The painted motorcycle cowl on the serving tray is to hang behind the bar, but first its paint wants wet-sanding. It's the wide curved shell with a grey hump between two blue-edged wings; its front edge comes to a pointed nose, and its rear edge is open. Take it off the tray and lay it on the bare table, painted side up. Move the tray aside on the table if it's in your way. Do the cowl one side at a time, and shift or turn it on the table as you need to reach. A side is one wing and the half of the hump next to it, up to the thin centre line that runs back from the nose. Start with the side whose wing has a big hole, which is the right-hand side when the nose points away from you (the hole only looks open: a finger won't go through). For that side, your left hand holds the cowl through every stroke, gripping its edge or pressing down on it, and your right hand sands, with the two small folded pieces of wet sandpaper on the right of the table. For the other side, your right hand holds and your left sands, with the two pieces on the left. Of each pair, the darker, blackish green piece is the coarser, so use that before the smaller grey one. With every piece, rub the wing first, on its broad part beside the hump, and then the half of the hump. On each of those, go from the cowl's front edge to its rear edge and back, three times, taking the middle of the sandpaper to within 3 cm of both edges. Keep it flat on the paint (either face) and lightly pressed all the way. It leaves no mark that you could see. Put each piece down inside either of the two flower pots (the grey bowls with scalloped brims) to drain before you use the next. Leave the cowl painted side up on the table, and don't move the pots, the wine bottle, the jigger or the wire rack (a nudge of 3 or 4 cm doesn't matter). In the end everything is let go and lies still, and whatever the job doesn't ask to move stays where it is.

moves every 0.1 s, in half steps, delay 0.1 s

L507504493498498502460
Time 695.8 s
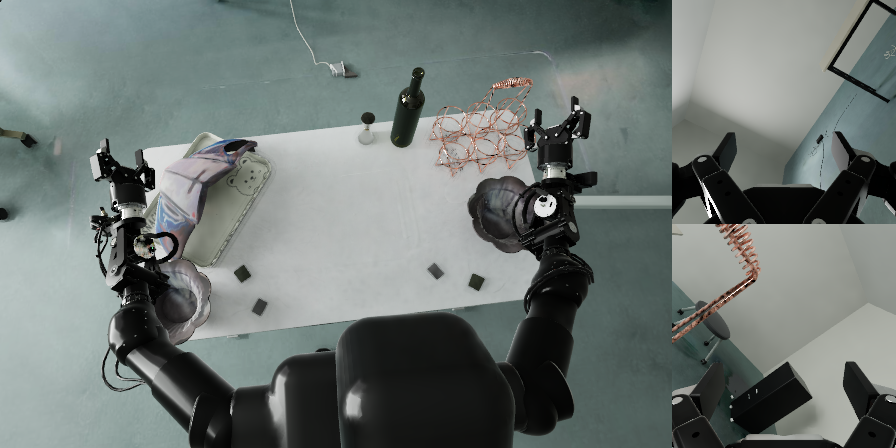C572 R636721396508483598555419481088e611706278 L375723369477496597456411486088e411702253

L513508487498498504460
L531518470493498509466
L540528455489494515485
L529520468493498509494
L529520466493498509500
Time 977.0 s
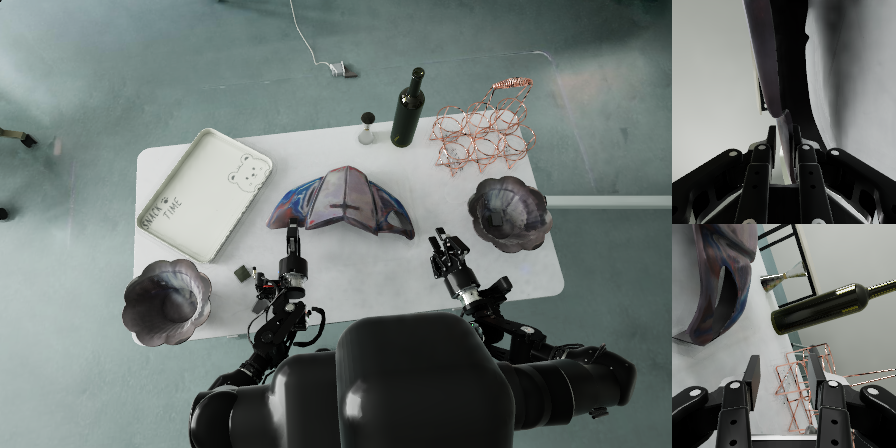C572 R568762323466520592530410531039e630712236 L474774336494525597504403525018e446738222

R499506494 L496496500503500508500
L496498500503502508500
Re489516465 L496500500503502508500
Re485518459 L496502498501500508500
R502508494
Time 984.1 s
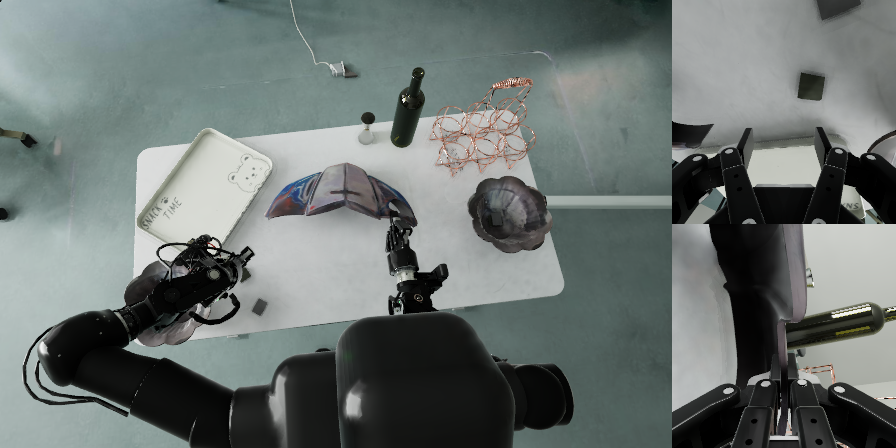C572 R542768340486516598527406519007e588739232 L439768302493594533575483564060e405668250

R501448506504492500494 L483480517491498537500
R501462508504480500494 L499490512496502520500
R501478510504472500494 L503496508499504508500
R507488513504468498494 Le525478514
R505492512504464498494 Le529474514
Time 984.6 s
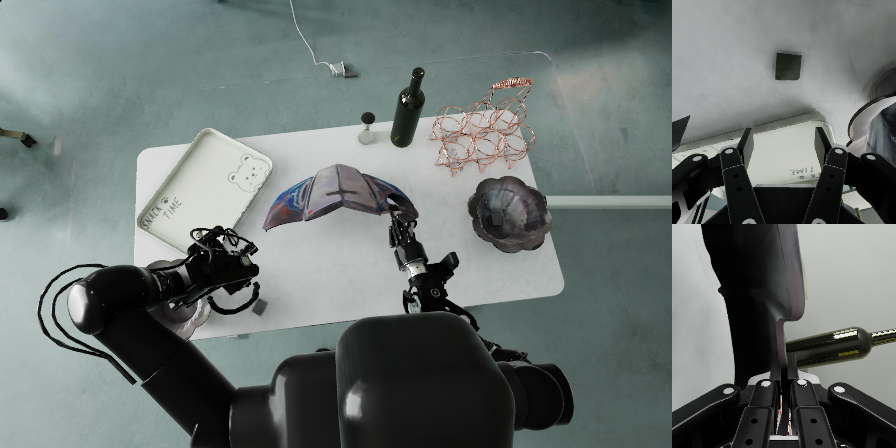C572 R541761341470515594525406524007e599736236 L436766303474593527575502566060e419656266

R507492515504464496494 L501494506
R511496515502464496494 L502496502
R509496515504466498494 L496502496
R509498515504470498494 Le531476513
R509504513502478498494 Le539470515
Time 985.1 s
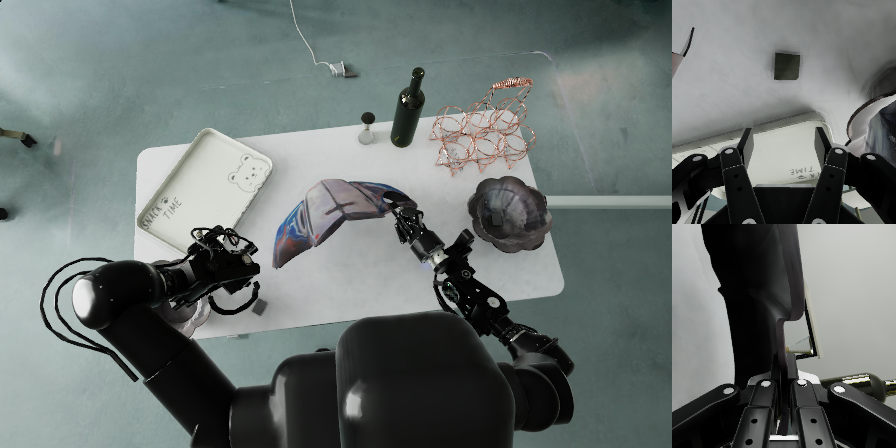C572 R540762343440515579516406530007e610730243 L436766303473593527575502566060e422653267

R507508513502484498494 L503494508
R503516508504490500494
R501518508
R498522504 Le535478511
R496522500502498500494 Le539476513
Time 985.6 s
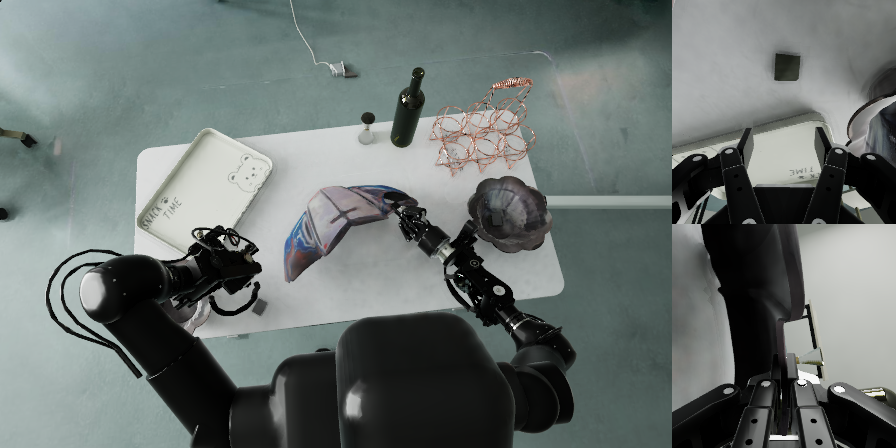C572 R542767345433515572511405530007e611728248 L436766303473593527575502566060e427651269

R500522496502498496494 L500494506
R503522492502498494494
R505520488503498492494
R505522486503498490494 Le525486508
R505524484505496488514 Le527486508
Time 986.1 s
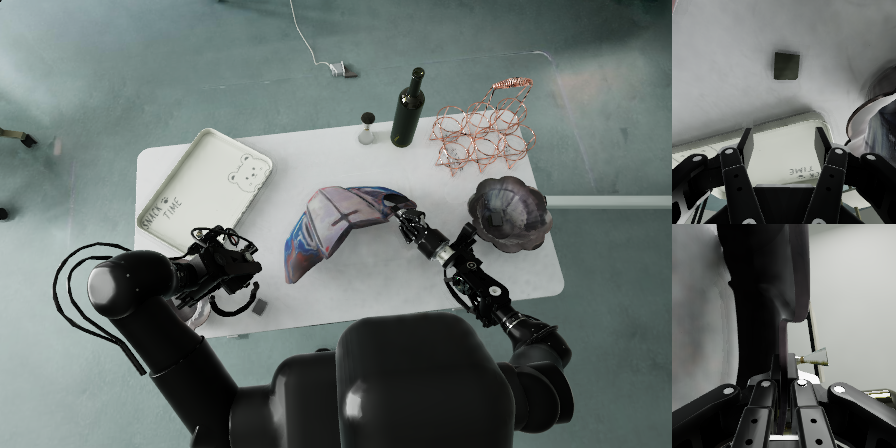C572 R542771344432515572508404527007e610729249 L436765304473592527575502566060e430648270

R507528487505496484512
R507518493503500490508
R504506498504500494500
R504508496507498491500
R504508496505498490500
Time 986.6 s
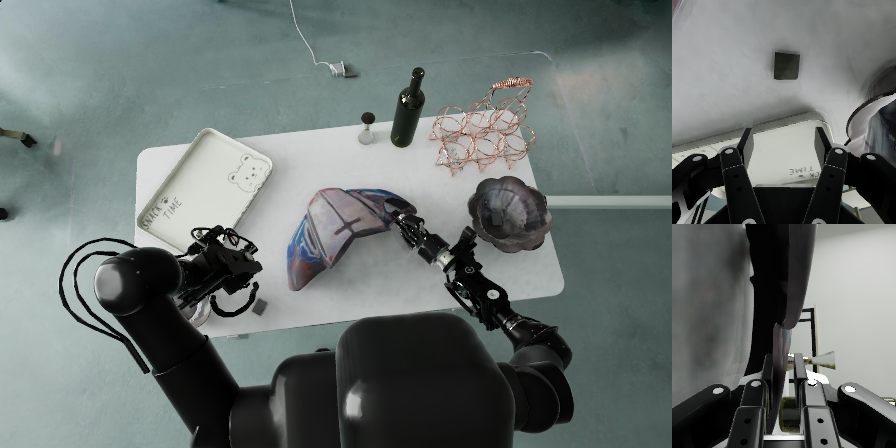C572 R543776341432519571498403524018e610729248 L436765304473592527575502566060e433647271

R504506496505498490500 Le516494505
R504508496507498489500 Le516494505
R504508496507498491500
R504504500502506496500
R504502502500512498500
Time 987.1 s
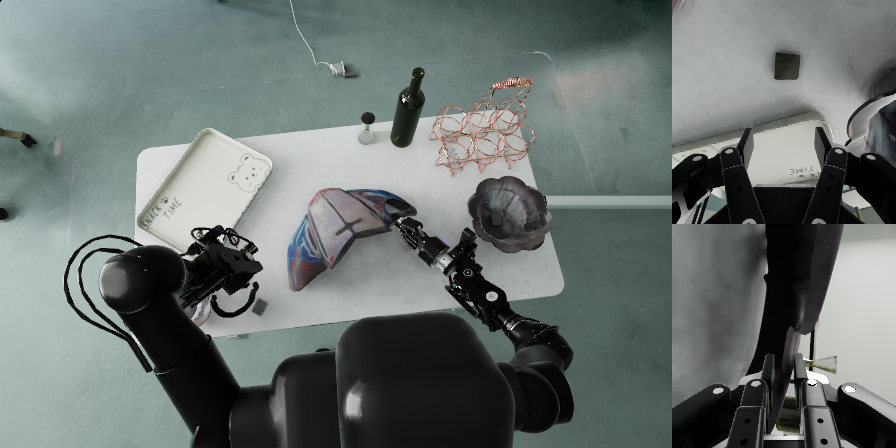C572 R544778340433521571490402519018e610729248 L436765304473592528575502566060e435646272

R500500498500522500500
R500500498500530502500
R496500496500532502500
R496500498500532502500
R494498496500532502500
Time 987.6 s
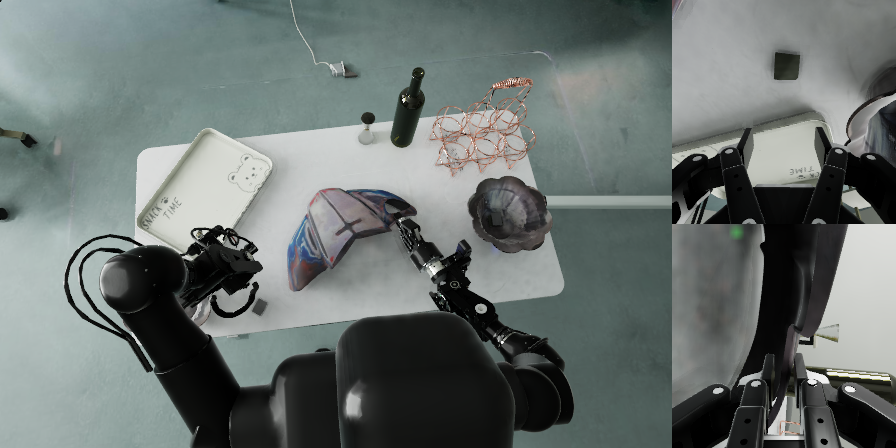C572 R546778341452522585493402521018e606733242 L436765304473592527575502566060e435646272

R494498496500532502500
R494498498500532504500
R494498500500534504500
R494498498500520502500
R492498497e494502505
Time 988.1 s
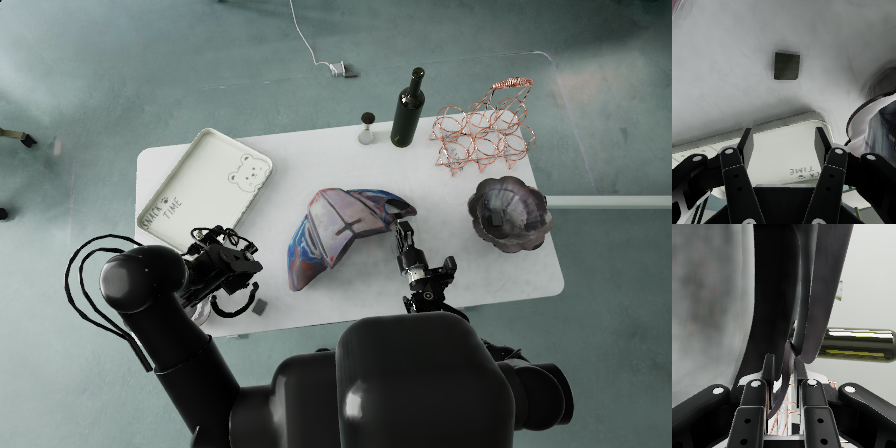C572 R546779341478522595500402522018e595737237 L436765304473592527575502566060e435646272

Re505498508
hold
hold
hold
R500500502500500500482
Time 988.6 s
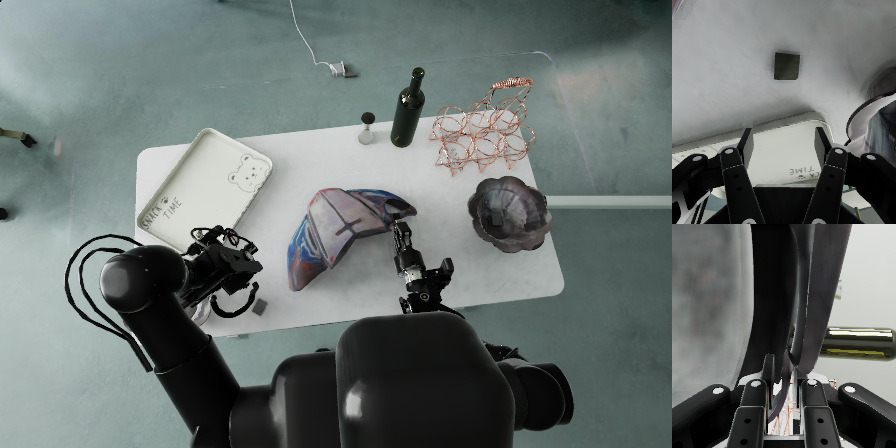C572 R545778340479521595501402522018e594738237 L436765304473592527575502566060e435646272

R500500500500500500482
R500504498498500500490
R500506498498500500490
R500506498498500500490
R498502500
R498498502498500502490
R493490507496502506490
R489482511493502507490
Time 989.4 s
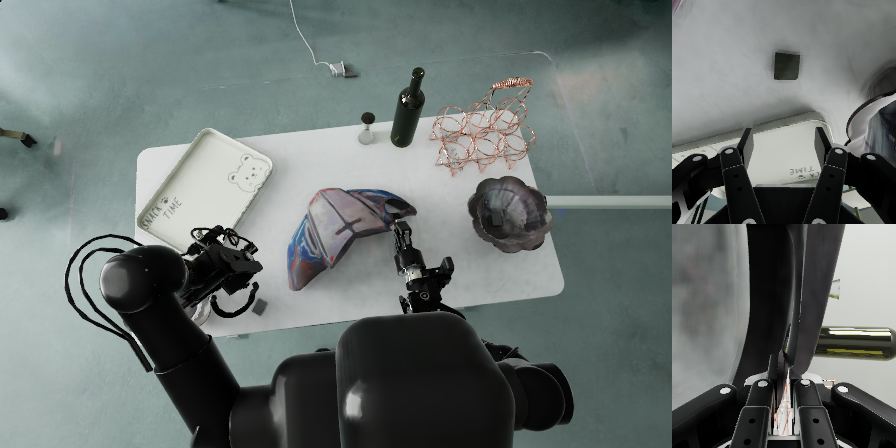C572 R545778341479522595502403523010e594738238 L436765304473592527575502566060e435646272

R484472519493502509490
R484464523495502510491
R484458527497502508491
R480458528497502508492
R484448523
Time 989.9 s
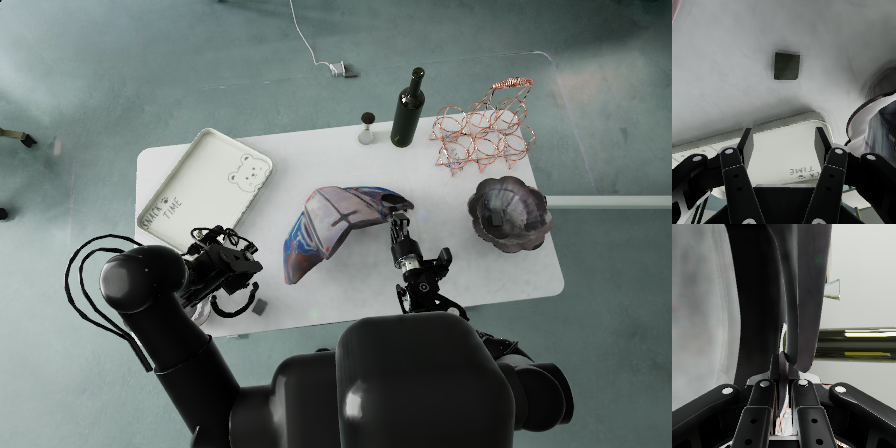C572 R542773345480528594508405530008e595737241 L436765304473592527575502566060e435646272

R489438513
R497446516504488502494
R502458522506476502494
R512474527506468500494e551478516
R513480531504464498494e550474522
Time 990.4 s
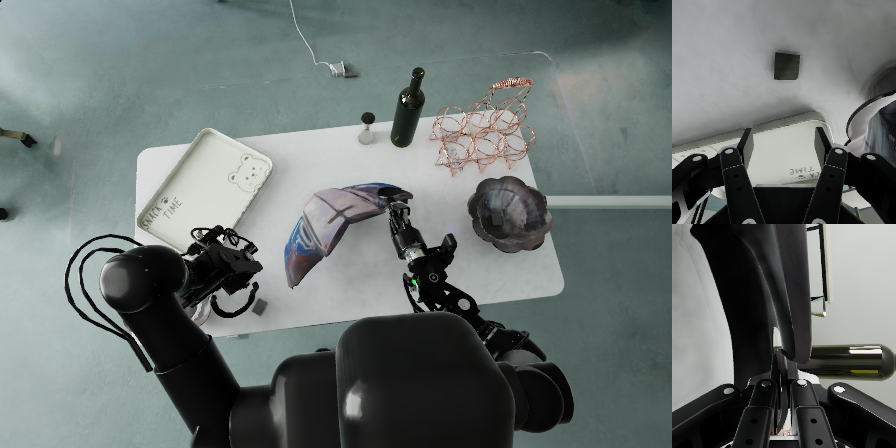C572 R540765348468529590507406532007e600734246 L436765304473592527575502566060e435646272

R515486531504464498494
R515484533506464499494
R514488525506480499494
R511488517
R498498506
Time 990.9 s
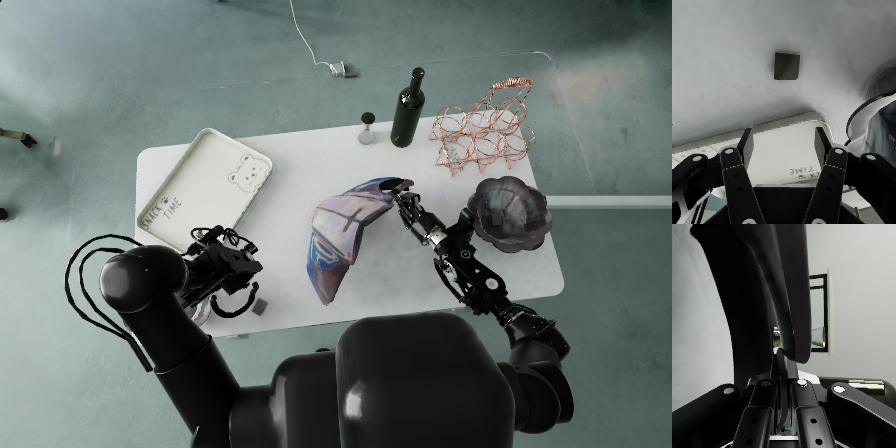C572 R543765354446529579497406533007e609729252 L436765304473592527575502566060e435646272

R496508504
R496518504
R494522500
R496522496
R500518494504498500494
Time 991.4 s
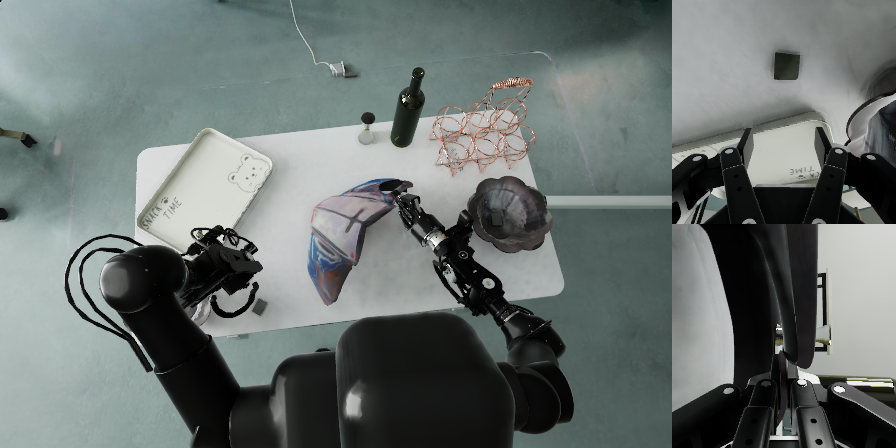C572 R543769354446528580498405531007e607729252 L436765304473592527575502566060e435646272

R505518492
R507518491504498498494
R505518492506498497514
R507522493506498497512
R505516492508498499509
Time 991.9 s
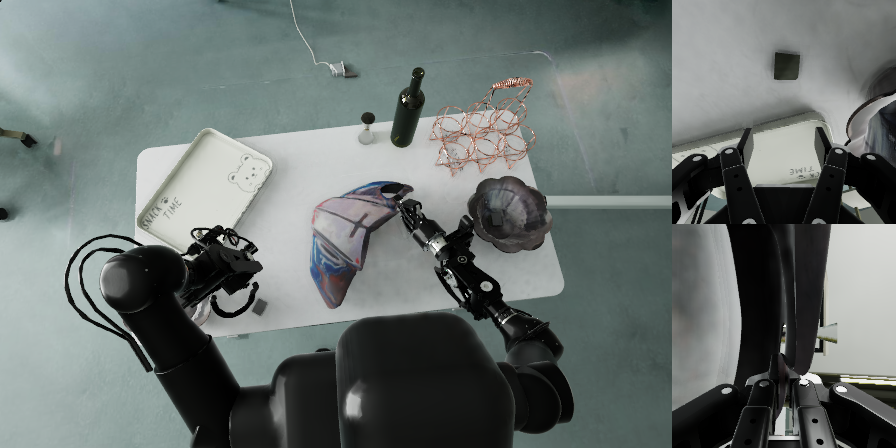C572 R545775352446526580495404528013e606730251 L436765304473592527575502566060e435646272

R502508496510498499500
R502510498508498499500
R500508498508498499500
R498502500506498499500
hold
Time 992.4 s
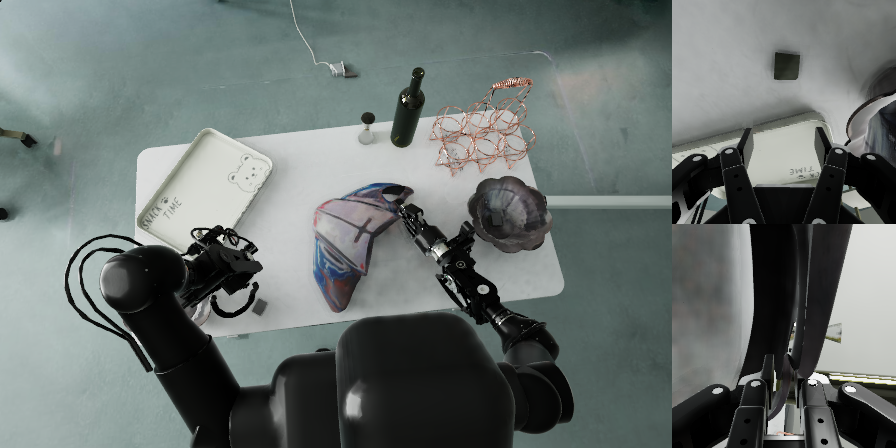C572 R547779351445522581492403522018e605731251 L436765304473592527575502566060e435646272

R496498500
R496498500502496500500
R496496500
R496498500500498500481
R498498500500498500481
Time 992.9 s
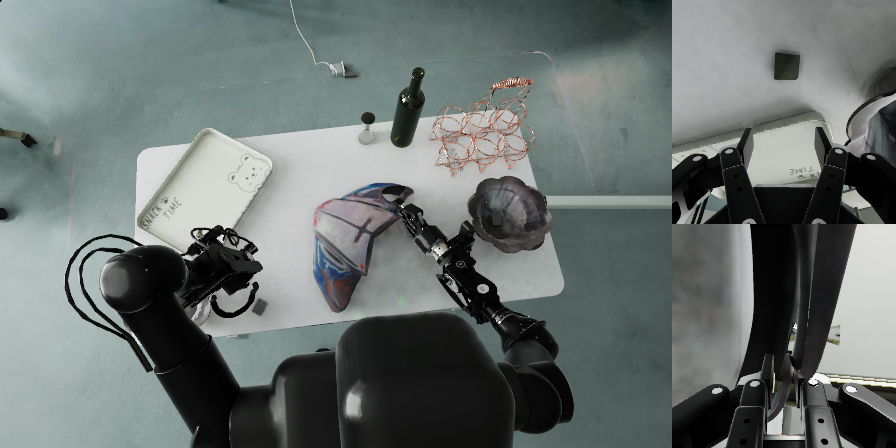C572 R547778351444521580492402520015e605731251 L436765304473592527575502566060e435646272

R500504498500498500490
R500504498500498500490
R500504498498500500490
R500506498
R500506498
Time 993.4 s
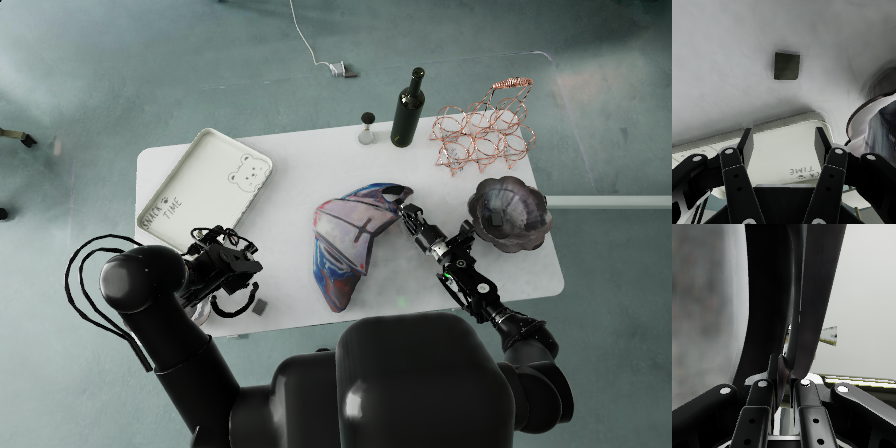C572 R546778352443521580493402520010e605731252 L436765304473592527575502566060e435646272

R500508498
R500510498
R500512498
R502516498
R502518496
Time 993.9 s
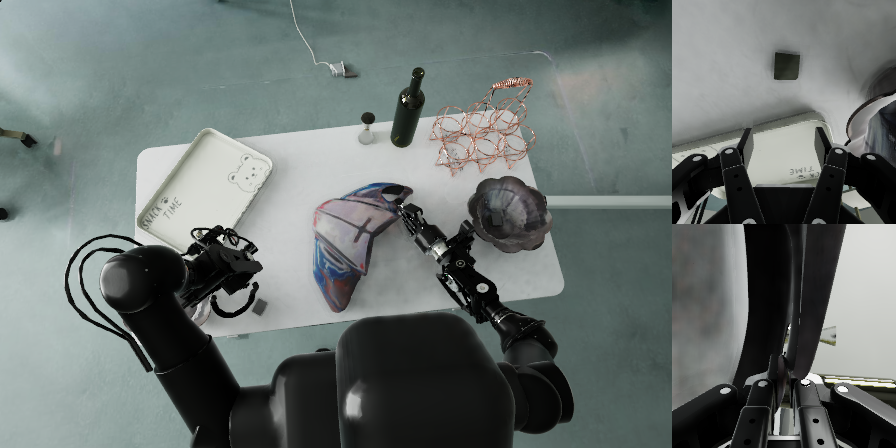C572 R546778352443520580494402519010e604731252 L436765304473592527575502566060e435646272

R502520496
R502520494
R502520494
R502518494
R504518494
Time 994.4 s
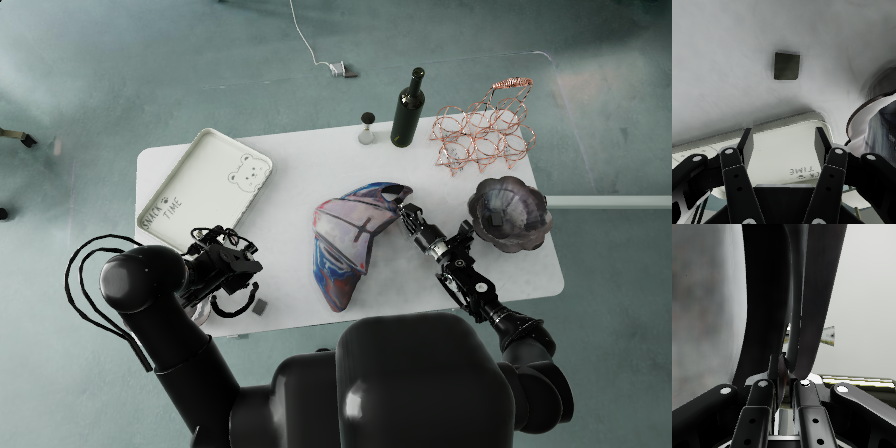C572 R546778352443518580494402519010e604731252 L436765304473592527575502566060e435646272

R504520494
R502520494
R504518494
R505518492
R505520492
R503520492
R505518492
R505518492
R503520492
R503520492 L500508500
R505518492 L502516500
R505518492 L500534498
R505520492 L502548498
R503520492 L500564496
R505518492 L502570496
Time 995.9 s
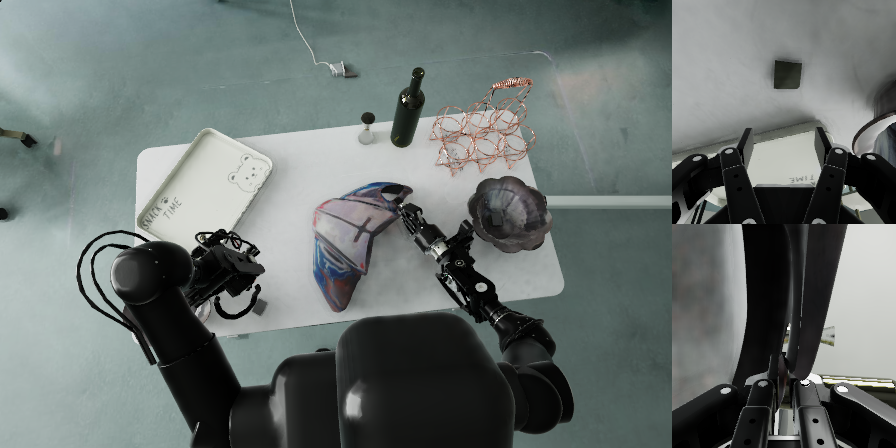C572 R546778352443518580494402519010e604731252 L436773304473592528575502566060e436652275

R505518492 L500550494
R503520492 L502542494
R503520492 L502540500
R505518492 L502540498
R505518492 L500528498
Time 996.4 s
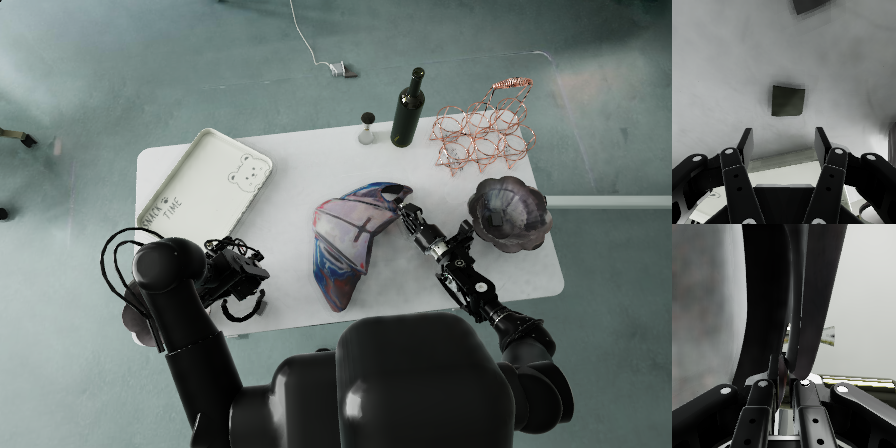C572 R546778352443518580494402519010e604731252 L436785303473592527575502566060e437663280

R503520492 L500522498
R503520492 L500520500
R505518492 L502518500
R505518492 L502516502e513514507
R505520492 L502512502e513508507
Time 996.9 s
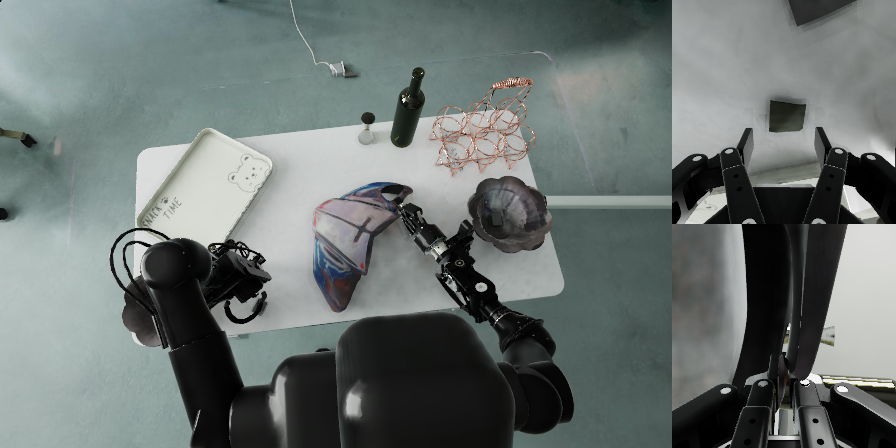C572 R546778352443518580494402519010e604731252 L436790303473592527575502566060e438668281

R503520492 L500512500
R505518492 L500514498
R505518492 L498514498
R503520492 L498508500500500500460
R503520492 L498502500502500500460
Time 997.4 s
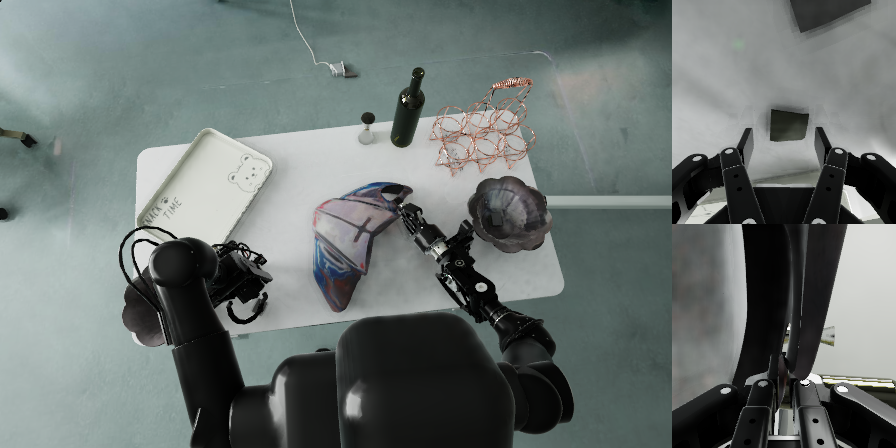C572 R546778352443518580494402519010e604731252 L437792303473592527575502566054e439670282

R505518492 L498500500500500500460
R505518492 L498502498500500500469
R503520492 L502502498500500498476
R503520492 L502502498500500498477
R505518492 L502502498500500500478
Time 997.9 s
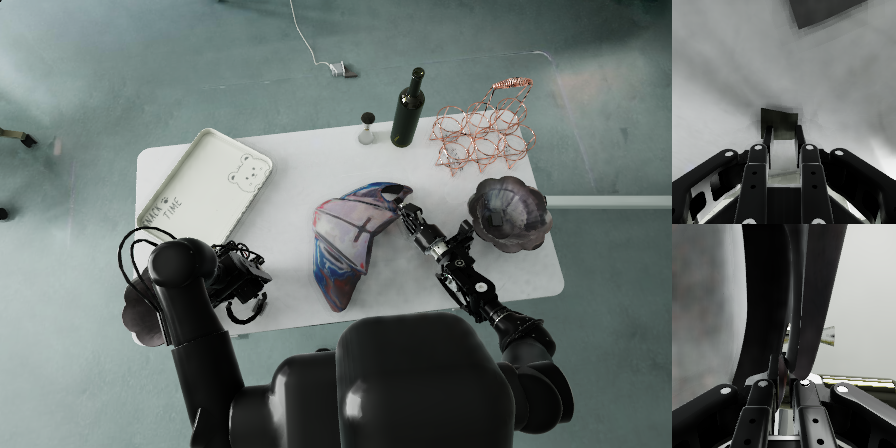C572 R546778352443518580494402519010e604731252 L436792303473592528575502566023e439670282

R505518492 L504502500500500500479e508502503
R503520492 L504502500500500500480
R503520492 L498504496
R505518492 L500502496
R505518492 L500502496
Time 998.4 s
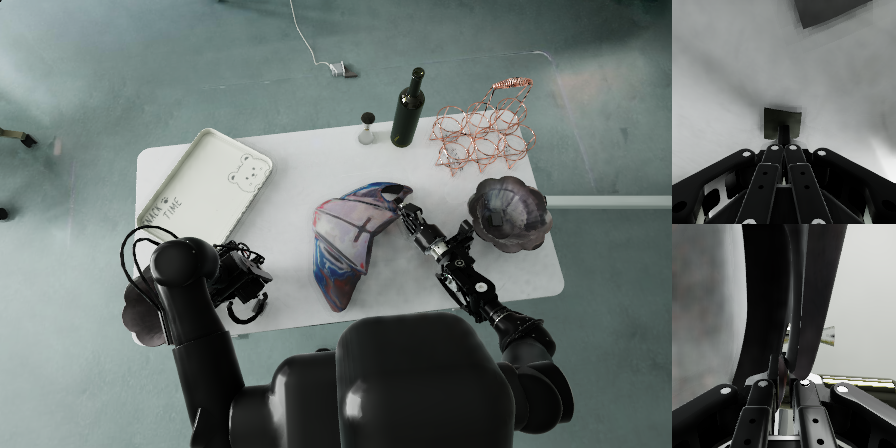C572 R546778352443518580494402519010e604731252 L436792303473592528575502566000e440670282

R503520492
R503520492
R505518492
R505518492
R503520492
R503520492
R505518492
R505518492
R503520492
R503520492
R505518492
R505518492
R503520492
R503520492
R505518492 L500488498498500500540
R505518492 L500474498498500500540
R503520492 L498454504502500500540
R503520492 L496440506502500500532
R505518492 L497436508502500500519
R505518492 L497436510504500500509
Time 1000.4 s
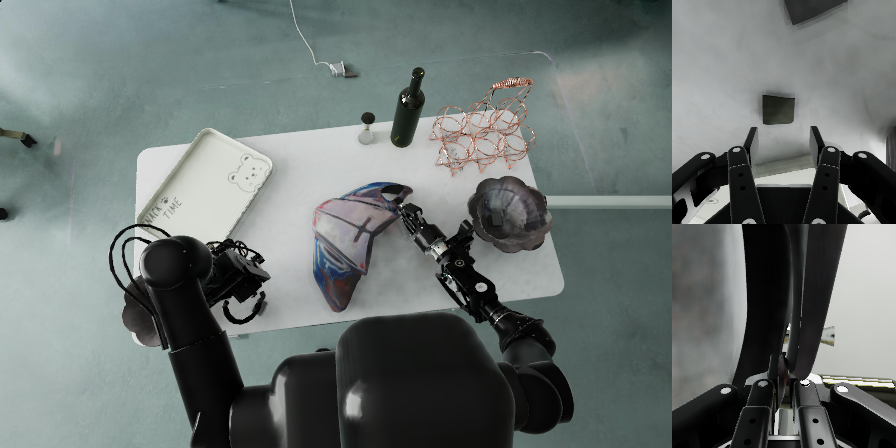C572 R546778352443518580494402519010e604731252 L437784302474593526575503566054e439662280

R503520492 L497436508
R503520492 L497434508
R505518492 L499434510
R505518492 L497434510
R503520492 L497460508
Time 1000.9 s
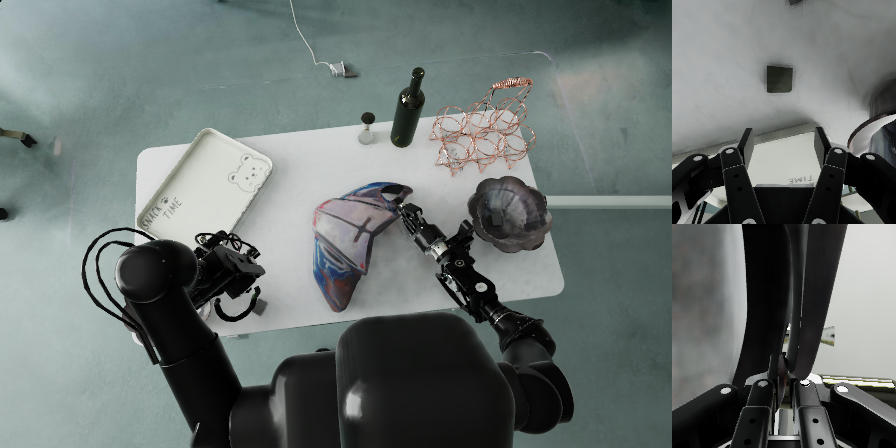C572 R546778352443518580494402519010e604731252 L436769302473593527575503566059e438649275

R503520492 L499484508
R505518492 L500496504
R505518492 L500496504
R503520492 L500496504
R503520492 L500496504
R505518492 L498498504
R505518492 L500498502
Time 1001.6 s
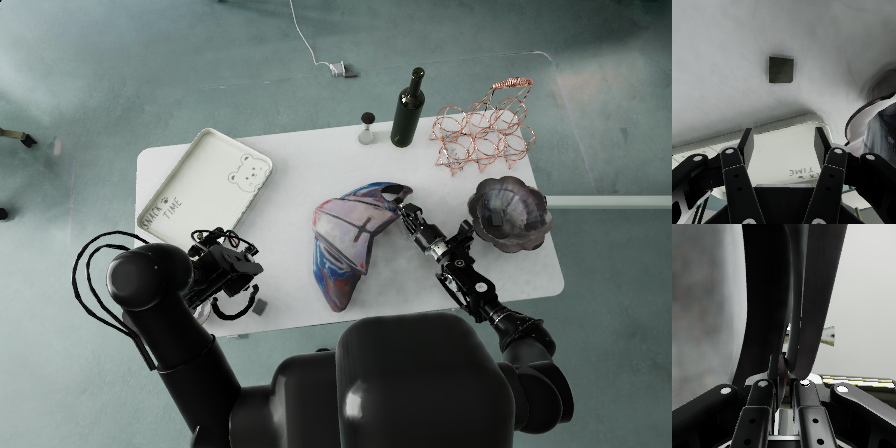C572 R546778352443518580494402519010e604731252 L436765303473592528575502566059e438645273

R503520492
R503520492
R505518492
R505518492
R505520492
R503520492 L500508500
R505518492 L500514502
R505518492 L502534502
R503520492 L504550504
R503520492 L504566500
R505518492 L504570500
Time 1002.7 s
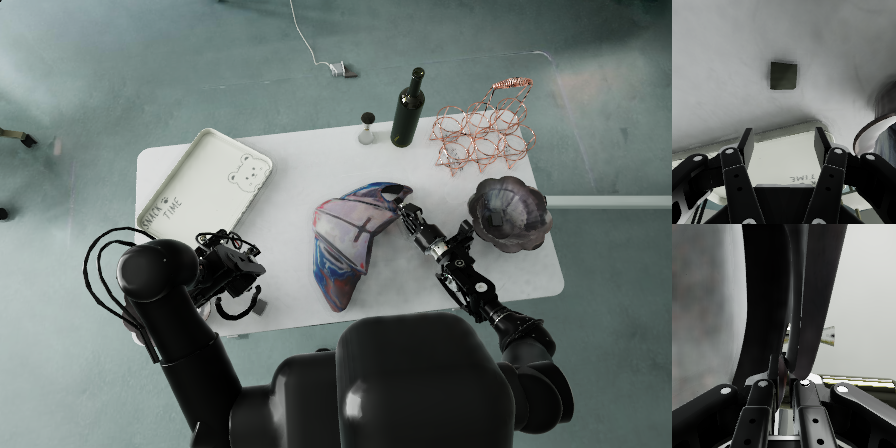C572 R546778352443518580494402519010e604731252 L436772304473592528575501566059e438651276

R505518492 L502552498
R503520492 L502544498
R503520492 L504542502
R505518492 L504540500
R505518492 L502528500
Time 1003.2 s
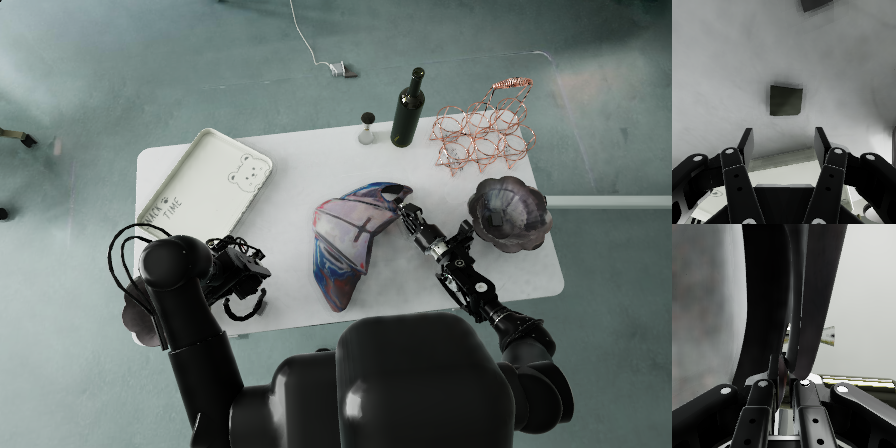C572 R546778352443518580494402519010e604731252 L437784304473592528575502566059e440663280

R503520492 L502524502
R503520492 L502522502
R505518492 L502520500
R505518492 L502518500
R503520492 L502512502e516506505
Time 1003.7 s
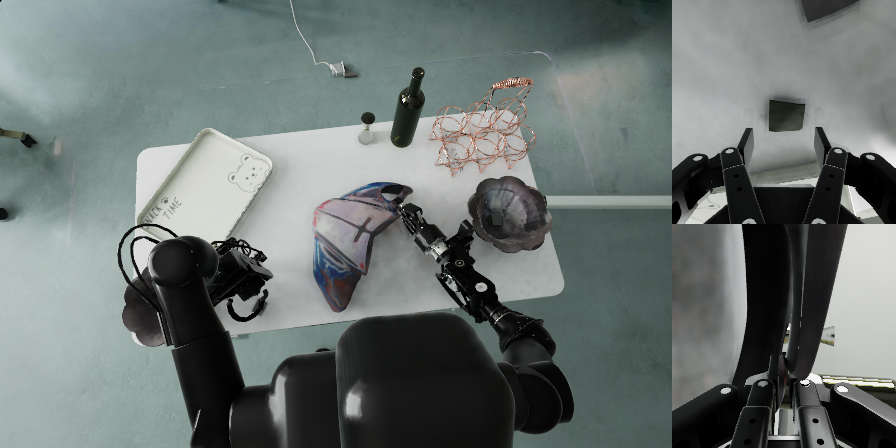C572 R546778352443518580494402519010e604731252 L437790304473592528575502566059e440668282

R503520492 L502512502e516506505
R505518492 L502512502
R505518492 L502512500
R503520492 L500508500500500500460
R503520492 L500504502500500500460
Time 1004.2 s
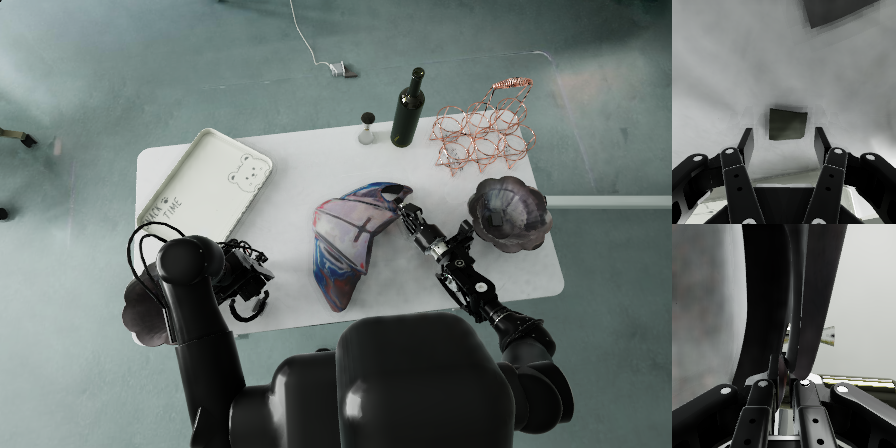C572 R546778352443518580494402519010e604731252 L437792304473592528575502566054e442670283

R505518492 L502502502500500500460
R505518492 L502502500500500498471
R503520492 L502504496498500498482
R503520492 L500504496
R505518492 L500504496
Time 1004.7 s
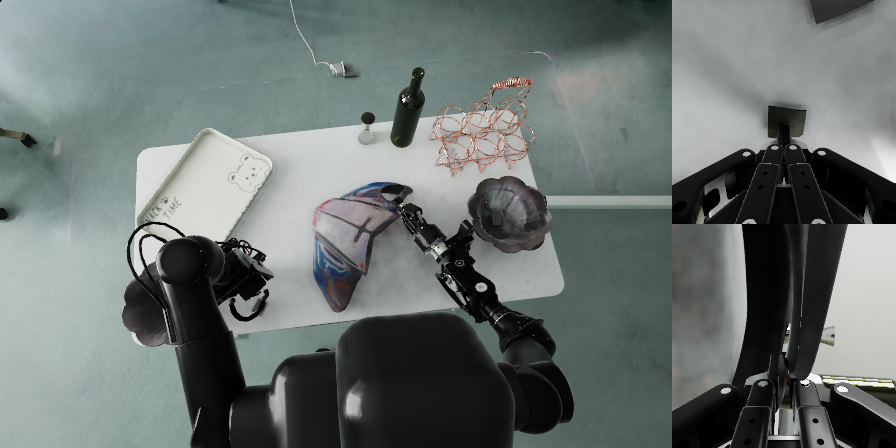C572 R546778352443518580494402519010e604731252 L437792305473592528575501566000e442670283

R505518492 L500504496
R503520492 L500504496
R503520492 L500504496
R505518492 L500504496
R505518492 L500504496
R503520492 L500504496
R503520492 L500504496
R505518492 L500504496
R505518492 L500504496
R503520492 L500504496
R503520492 L500504496
R505518492 L500504496
R505518492 L500504496
R503520492 L500504496
R503520492 L500504496
R505518492 L500490496500502500540
R505518492 L500476496500502500540
R503520492 L500456500500500500540
R503520492 L498442504500500500532
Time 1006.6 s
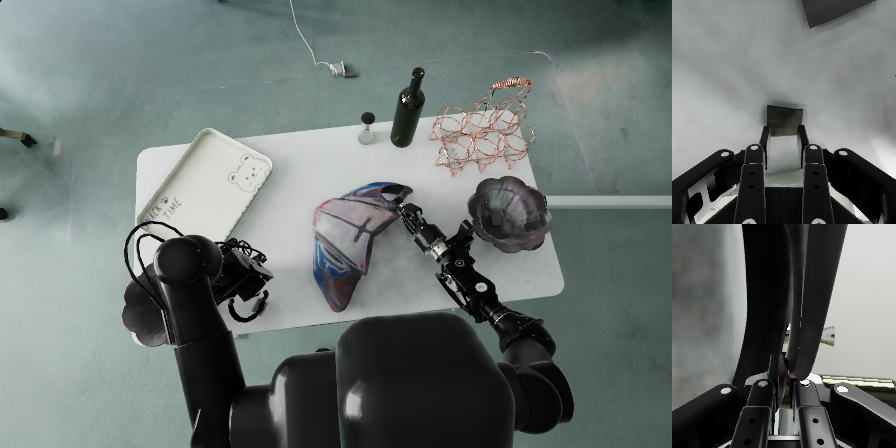C572 R546778352443518580494402519010e604731252 L438789304474592528575502566034e442667282

R505518492 L498438504500500500520
R505518492 L496438506502500500509
R503520492 L498438506
R503520492 L498438504
R505518492 L498438504
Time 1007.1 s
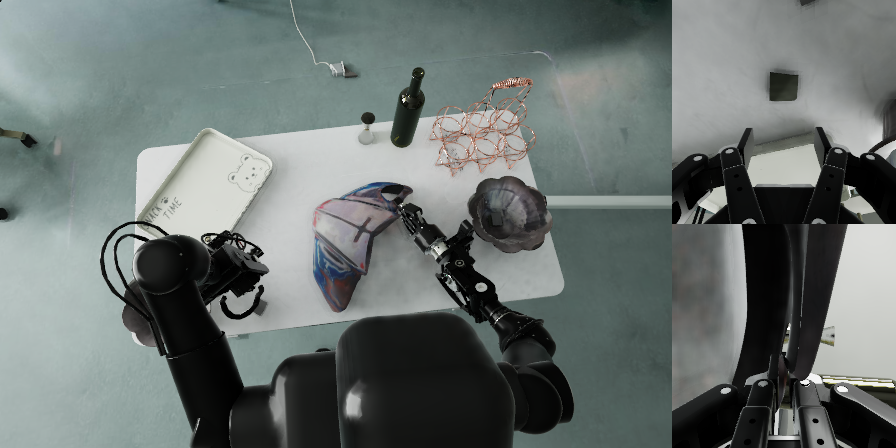C572 R546778352443518580494402519010e604731252 L437775304474593527575502566059e441653278

R505518492 L498438506
R503520492 L500462506
R503520492 L500486504
R505518492
R505518492
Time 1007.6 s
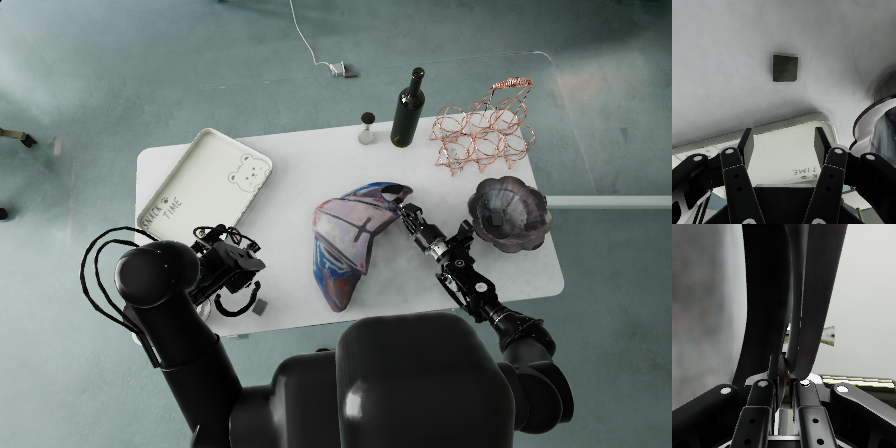C572 R546778352443518580494402519010e604731252 L437765305474592528575501566059e441645273

R503520492
R503520492
R505518492
R505518492
R503520492
R503520492
R505518492
R505518492
R503520492
R503520492 L500506500
R505518492 L500514502
R505518492 L500534502
R503520492 L504550502
R503520492 L504564498
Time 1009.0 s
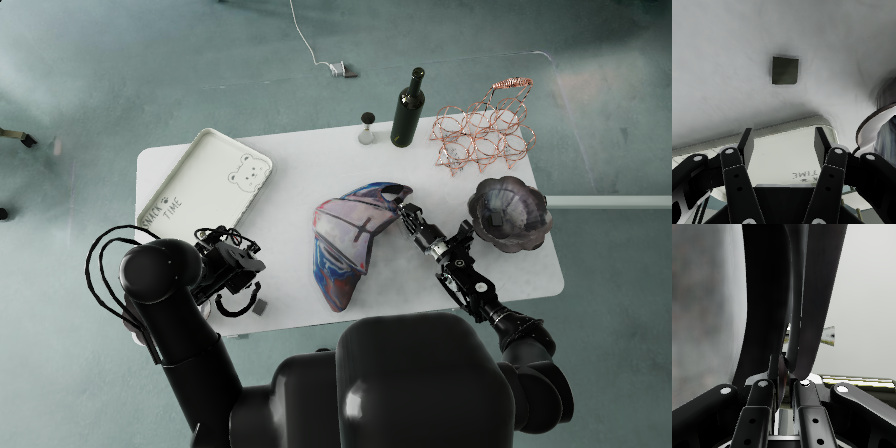C572 R546778352443518580494402519010e604731252 L437770305474592528575501566059e441648275

R505518492 L504570498
R505518492 L502550496
R503520492 L504542496
R503520492 L504540500
R505518492 L504540498
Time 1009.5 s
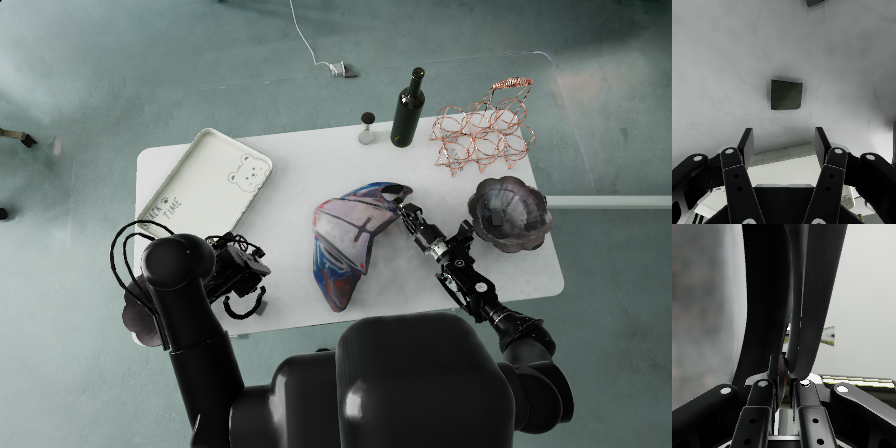C572 R546778352443518580494402519010e604731252 L437782305474592528575501566059e442660280

R505518492 L502530498
R503520492 L502524500
R503520492 L502520502
R505518492 L504518502
R505518492 L504518500
